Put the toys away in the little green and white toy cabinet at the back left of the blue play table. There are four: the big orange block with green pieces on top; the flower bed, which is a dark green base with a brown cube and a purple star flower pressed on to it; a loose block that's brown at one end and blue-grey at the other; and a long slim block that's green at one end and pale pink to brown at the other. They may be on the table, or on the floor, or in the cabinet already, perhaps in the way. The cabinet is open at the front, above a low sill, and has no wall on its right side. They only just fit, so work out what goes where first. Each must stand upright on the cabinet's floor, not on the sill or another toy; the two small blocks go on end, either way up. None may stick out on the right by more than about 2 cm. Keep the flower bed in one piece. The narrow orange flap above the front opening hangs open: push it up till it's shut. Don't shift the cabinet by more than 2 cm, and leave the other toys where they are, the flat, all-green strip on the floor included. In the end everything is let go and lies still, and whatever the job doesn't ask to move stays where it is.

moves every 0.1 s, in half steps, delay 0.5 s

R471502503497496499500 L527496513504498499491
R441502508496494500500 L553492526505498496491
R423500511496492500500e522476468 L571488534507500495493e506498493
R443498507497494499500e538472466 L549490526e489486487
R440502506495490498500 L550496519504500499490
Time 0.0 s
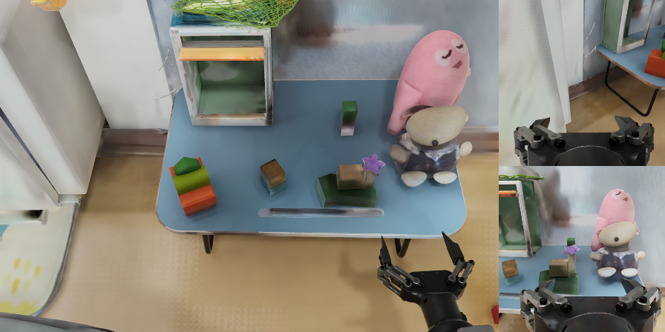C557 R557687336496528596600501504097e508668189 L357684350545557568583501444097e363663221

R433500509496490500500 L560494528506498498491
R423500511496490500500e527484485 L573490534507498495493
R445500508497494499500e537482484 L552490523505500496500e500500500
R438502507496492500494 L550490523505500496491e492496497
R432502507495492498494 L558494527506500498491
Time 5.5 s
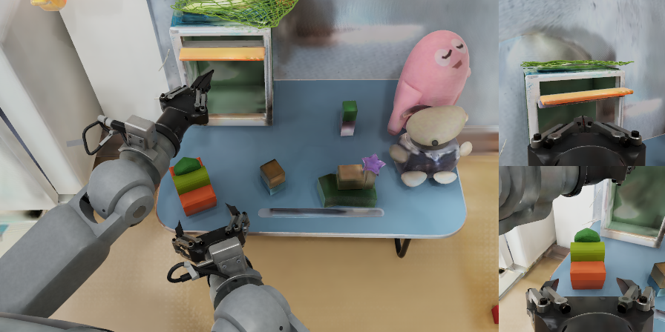C557 R469696354469550581593500536087e554667226 L476667411541511590591499459000e381678280

L498482507
L499464513
L498450511
Re525486525 L498452505e489490528
R492512524e517494549 L500462506e484488530
R485530549 L500466511
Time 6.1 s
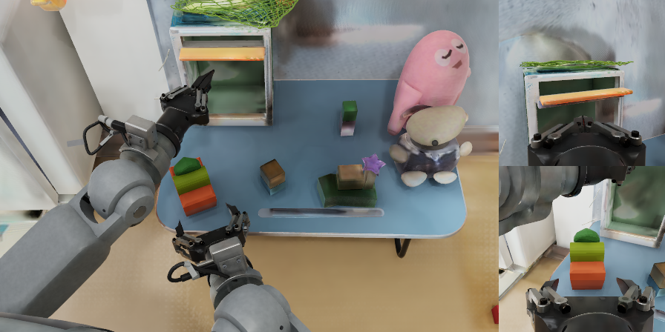C557 R469696354469550581593500536087e555666227 L476667411541511590591499459000e381678281

R485526538 L503480507
R481524540 L500488511
R477528550e487508561 L499492515e490490523
R481524546e495502560 L499492520e487486528
R487520528 L500494522
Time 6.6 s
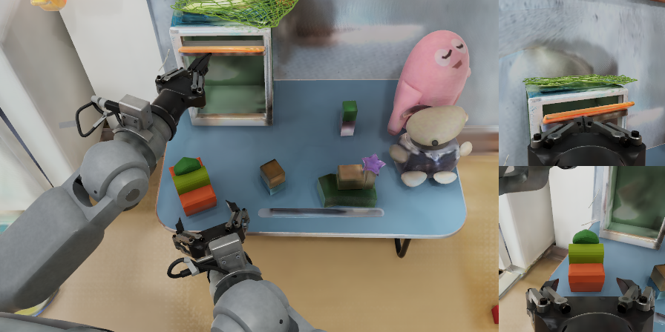C557 R469696356469550581593500536086e557665231 L476658413541511591591499459000e380677286

R491512510498500501460 L501498513
R495502504500500500460
R496498501500500500460
R498498501500500500460
R498498501500500500460
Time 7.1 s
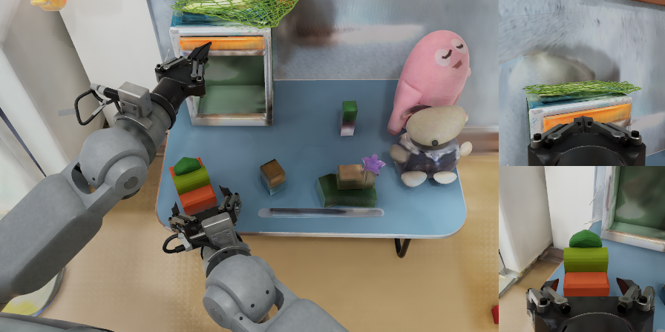C557 R465704367469550581593500536086e554668243 L476655417541511590591499459000e379674292

R498498501501500502460
R500486500 L499502475
R503472501 L498502451
R506454510500504500490e513488527 L485506435496500495500
R510444520500506500490e514486535 L474506433492500490500
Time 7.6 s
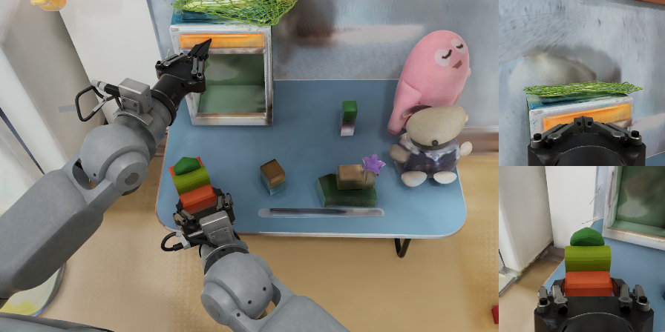C557 R464705368469550581593500536064e553668245 L476655418541511590591499459000e379674292

R507448517502504499490 L469506443490498491500
R519470531503512501490 L463502459487498488500
R532482554503522501490e485504538 L453502467483496483500e470498462
R534488560503522501490e487500548 L449502475485494482500e468496467
R531488559502522499490 L453502473485496484500
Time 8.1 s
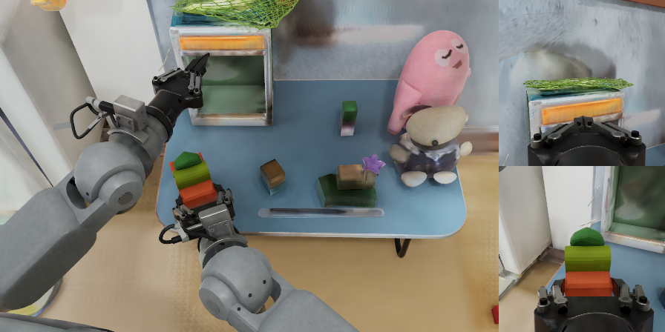C557 R465700369471551581594501534064e554667247 L474657409541512590591496459000e376675286

R535496557500524500490 L450506470483496483500
R531492557501522502490e479500545 L451502474483496483500
R534492560501522502490e484494551 L451502474483496483500
R537492563500524500490 L447504474483494483500e463486465
R533496556501522502490 L450504472485494484500e457482472
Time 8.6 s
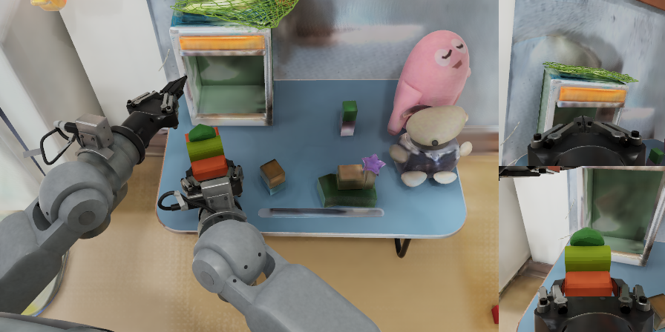C557 R473694380483550585598500520064e552667256 L464659399541520589590479463000e370676275

R515494533501512502490e493490533 L448504471483496483500
R504496511e515482527 L439508466479496478500
L450502477486494486500
L454502475486496486500e454474475
L446506467479496480500e441464469
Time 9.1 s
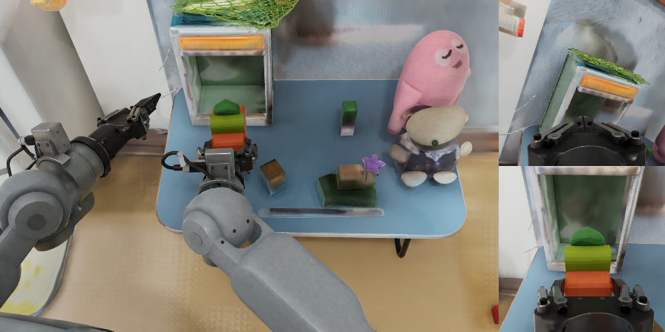C557 R482693394501551586600500500064e546668265 L452662392542528586587459471000e364675265

Re519480516 L451506478485496489500
Re522476519 L454504475484496487500
L445508468479494480500e457464457
L451504478486494486500e452460471
L453506478485496489500
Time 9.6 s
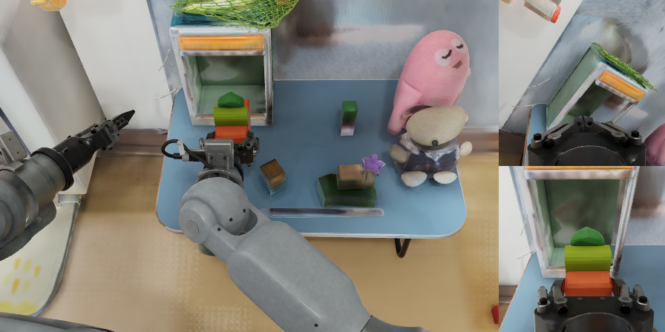C557 R483693396503551586600500496064e546667270 L441665385545535582579441483000e356670255

Re517482515 L448508466479496480500
Re518478519 L452506476486496486500e465460464
L452506476486496486500e458452469
L445510468478496483500
L453510478482496488500
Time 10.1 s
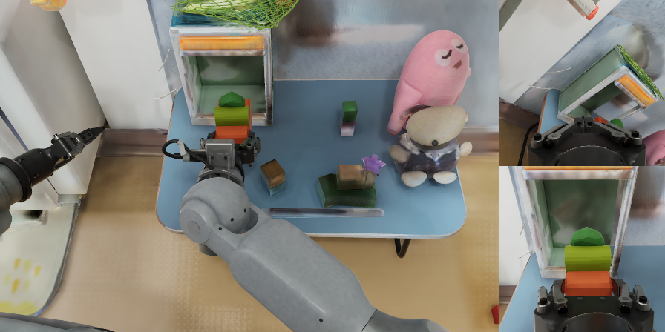C557 R483693396503551586600500496064e548664272 L429667378547541578569428496000e346662246

L454510481485496489500e472456472
Re513484512 L454510475483496485500e466446468
Re513484512 L450512477485496489500
L472508487492498495500
L477506490493498494500e477462490
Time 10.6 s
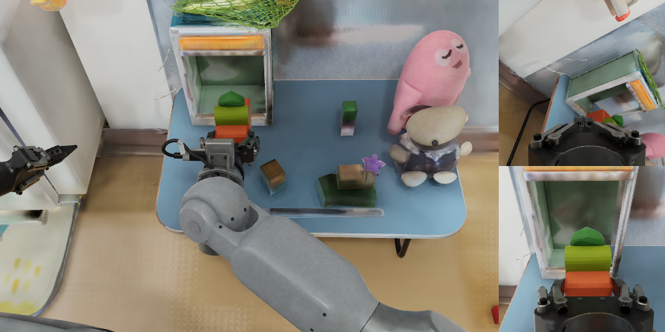C557 R483693396503551586600500496064e550662274 L417669371552546572557418511000e339653236

L480504486491498493500e470452490
L475508486492498495500
L481504490493498494500
L484504491494498496500e483468494
Re508488510 L487504494495500498500e477460501
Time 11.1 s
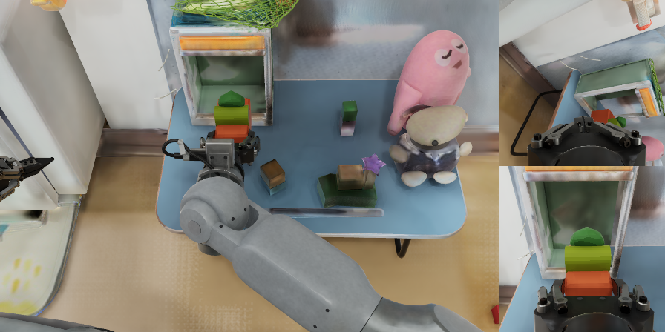C557 R483693397503551586600500496064e551660275 L408671366556548568547415522000e335645231

Re510488509 L491504493497500497500
L489504494497498497500
L491502493497500497500e485470499
L492502495497500497500e480464504
L492504497
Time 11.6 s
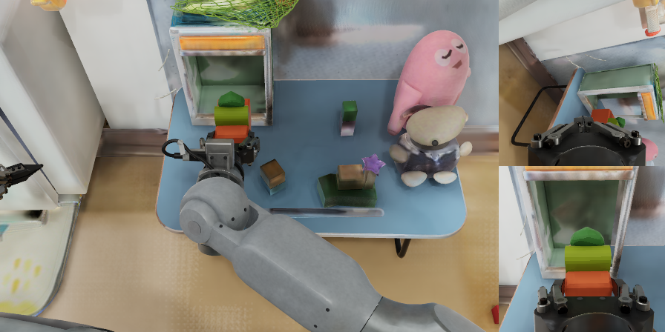C557 R483693396503551586600500496064e552660275 L404672363557549565542414528000e330637228

L497502497
hold
hold
hold
R501504530
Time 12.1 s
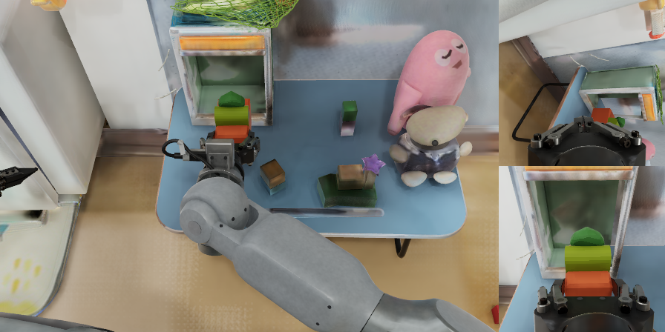C557 R483693396503551586600500496064e552659277 L402672362558549564539413531000e327631228

R504508559
R505510573502502499490
R504510571
R503510574
R502506559
R504502559
R499502565
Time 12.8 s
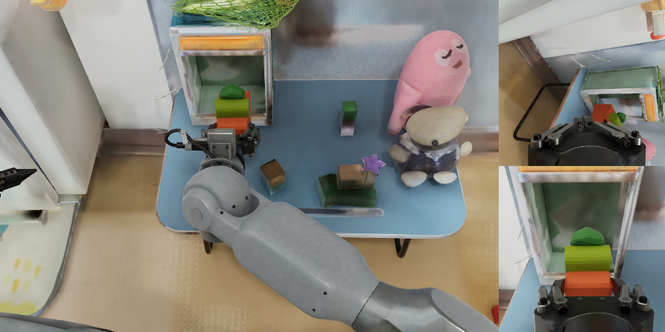C557 R484694404503550586600500496064e551658280 L401673362558550564539413531000e327630228

R502500549
R502508538
R499514537
R500510534
R498516522
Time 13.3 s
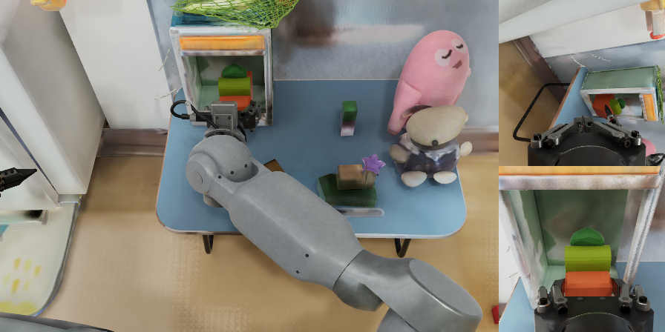C557 R484695420504550587600500496064e545656289 L401673362558550564539413531000e327630228

R497520514
R497522510
R498512505
R497510503
R495512504
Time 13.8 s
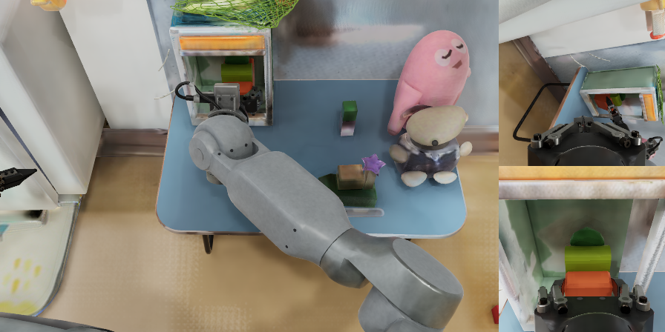C557 R485697429504550587600500495064e540653294 L401673362558550564539413531000e327630228

R497514503
R496514501
R496516501
R496514500
R496508500
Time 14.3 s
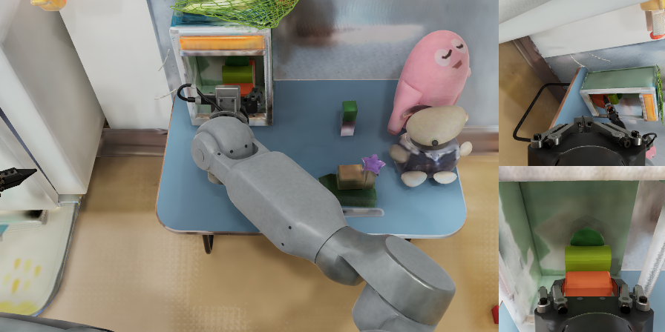C557 R485700431504550587600500495064e539654295 L401673362558550564539413531000e327630228

R496504500
R496502500
Re504494505
R496502500
hold
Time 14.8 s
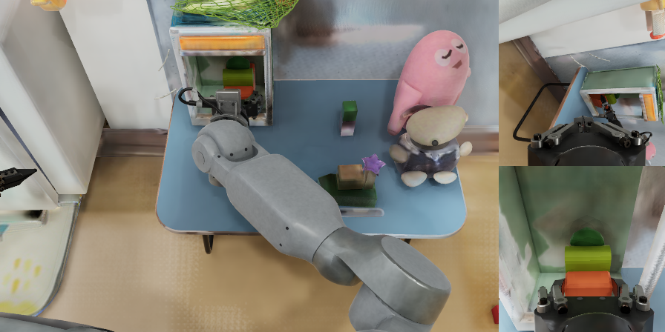C557 R485703431504550587600500495064e538654295 L401673362558550564539413531000e327630228

hold
hold
hold
R502500499500500500514 L522506519498496501500
R502500499500500500509 L546512536494492502500
R500500500500500500508 L565514539494492502500
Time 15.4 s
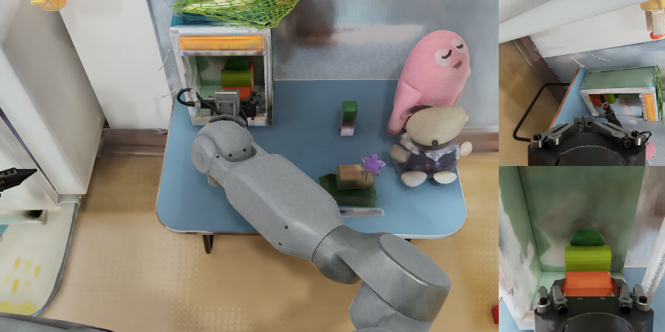C557 R484703431504550587600500496064e538653296 L401673362558550564539413531000e327630229

L545510523
R499496492 L544512524496496500500
R498492484 L547518538494490500500
R498490479 L559518541494490502500
R499496486 L539514523496494501500
R500486472 L540514525496496501500
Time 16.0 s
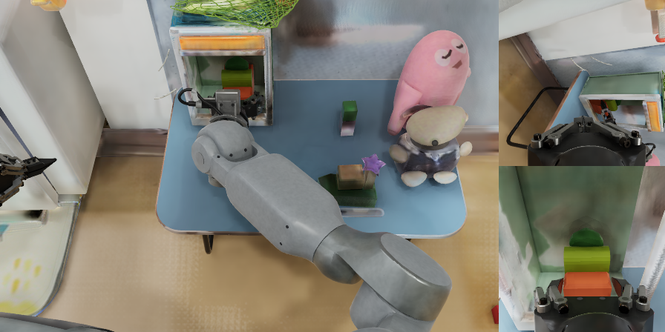C557 R485703431504550587600500495072e538653296 L409674369554552566538415536000e324632240

R499476453 L547520538494492502500
R495468444 L556518545494490502500
R496478463 L538514526496494500500
R513486463503498501486 L539512528496494500500
R532490451503498501486 L545518538494490502500
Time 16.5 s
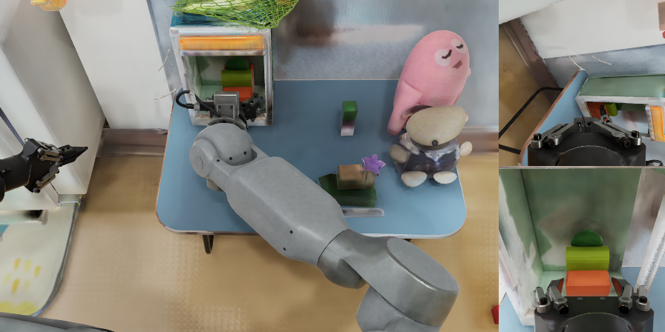C557 R485701428504550587600500495072e540654294 L420677376549554568536416541000e323636257

R541488441502498499490 L560516543494490500500
R528488461 L539514528496494501500
R531492464503500501489 L537514529496492501500
R543494455504498500489 L545520538494490502500
R555498444504498499492 L560518543494490500500
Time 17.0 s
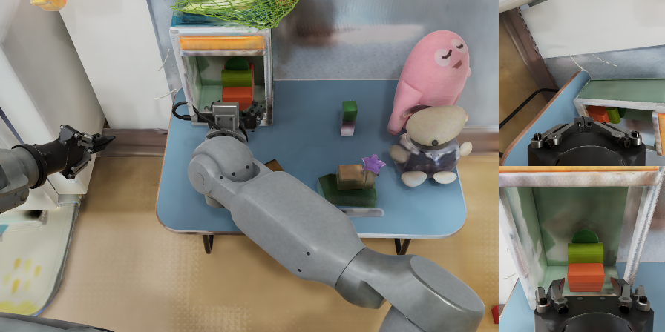C557 R486696417503549587600500496065e547655288 L431681385543558569533418547000e331648272

R539498463 L535514529496492501500
R535498463502498499495 L537516529496494501500
R541492456504496500495 L545520538494490502500
R556496446 L558520544494488500500
R539498463e528492450 L536516527494494500500
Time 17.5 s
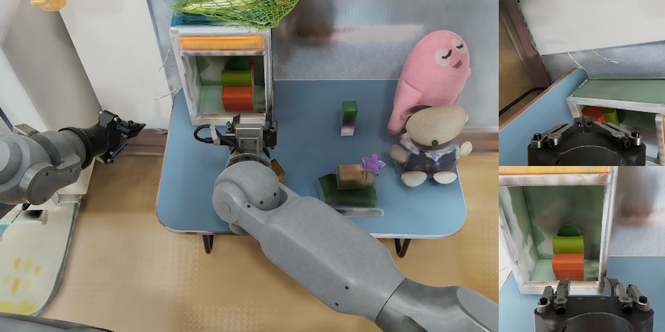C557 R495694406502547588600501497050e558653277 L443684394537561570530420553000e346660286

R537496464502498499500e525490449 L532518528494494502500
R543494455504498500500 L541520540494490502500e578520530
R559492447504498499500 L558522544494490502500e598522531
R537496464 L532518528494494502500
R540494465502500499500 L518524534496496501500
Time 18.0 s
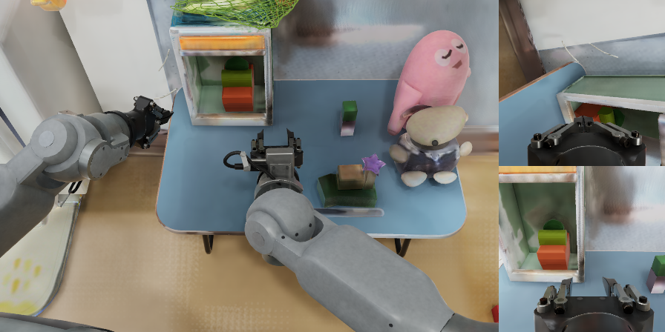C557 R505693395501545589600500499045e569649265 L455687403532563571526422558000e363666297

R543494455504498500500 L516536545
R555498444 L525542553498496501500
R539498463 L512532532e532500511
R537496464504498499500 L507530529
R542494454 L505534541
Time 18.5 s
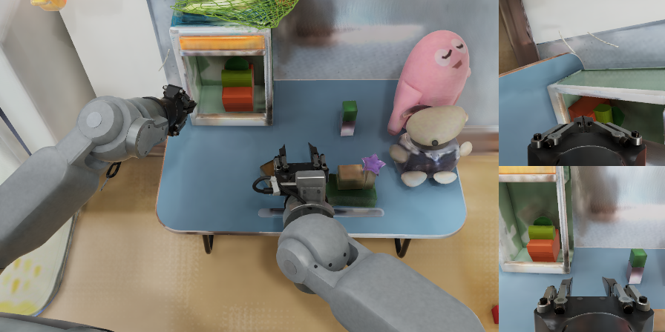C557 R514692385499543590600501501045e577643252 L464690411527566570523425562000e379669303

R559500443501498497500 L507542546
R536498465e514464458 L503528529
R537498464501498497500e512464459 L501526523
R543492455504498500500 L505526530e507486523
R558494445504498499500 L509534533e510484526
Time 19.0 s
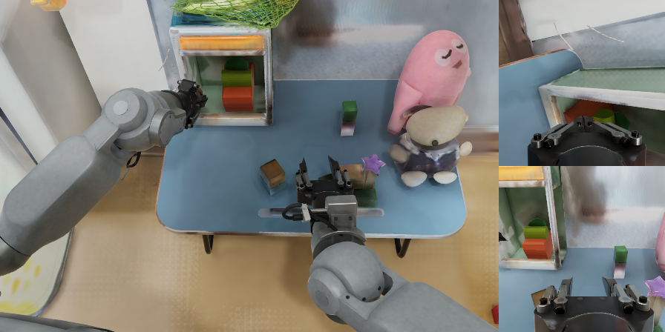C557 R524690375497540592600501503045e583634241 L469698421526566570522425562000e386669306

R537498464 L500526522
R537500464 L503526518
R542496454502498499500 L508528527
R557500443504498499500 L509534533
R537504464 L502526521e502484523
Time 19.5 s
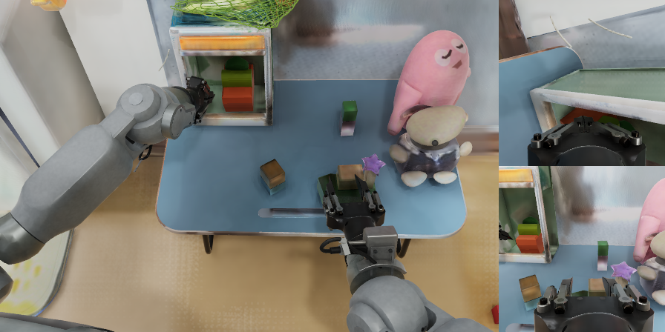C557 R534689364495537593600502505045e587621230 L471705429526566570521425563000e391667310

R530518501 L508520516498502501500e501482523
R525522531502498499500 L516518519
R521516526 L526514511499504503500
R510506509 L531510503499506503500
L531502503500506500500
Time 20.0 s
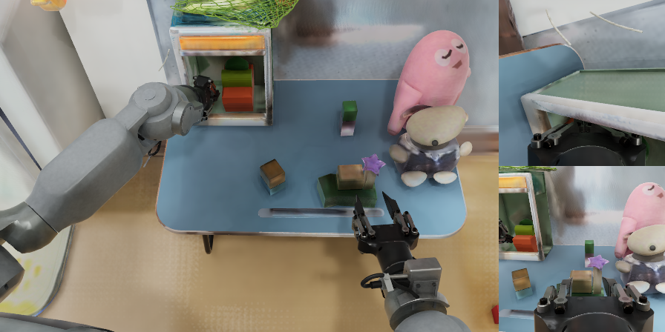C557 R544688354494534594600501506045e590608224 L473711435526566570522425563000e395665314

L530502501500506500500
L532502500e508482521
L533500502500506500500e507480523
L529500504501506502500
L527504502499504503500
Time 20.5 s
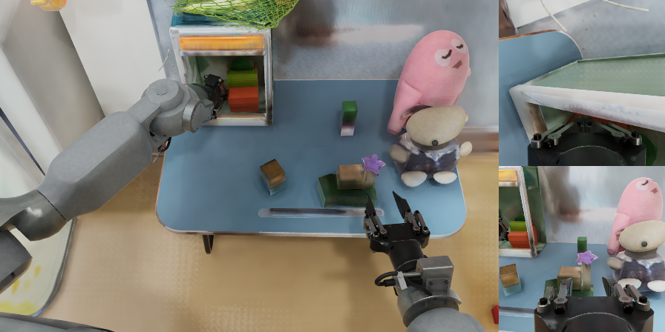C557 R549691357493534594600500507045e590609224 L479714438528567569524425562000e398662318

L526502501
L514500503
L501502504e494490511
Le491490510
L481490495
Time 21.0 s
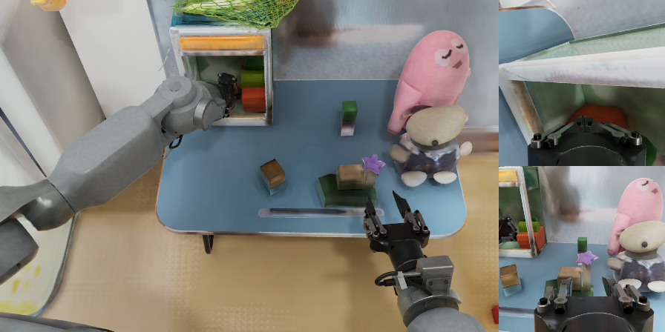C557 R549691357493534594600500507045e590609224 L487714438531567568527425561000e401659321

L463482482
L463466465
L476452454
L486444452
L486446452
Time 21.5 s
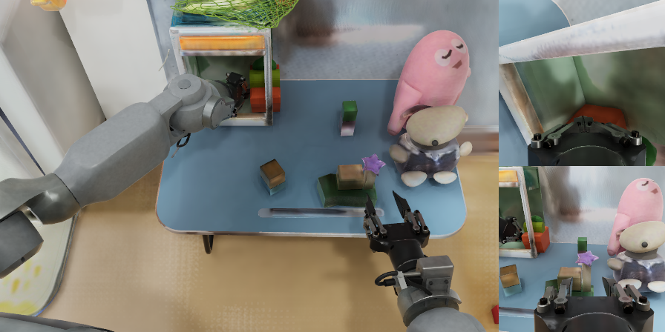C557 R549691357493534594600500507045e590609224 L490713438532567567528426561000e402657323

L482448449
L482448449
L480448450502502499518
L480448448502502499518
L488464464502502499515
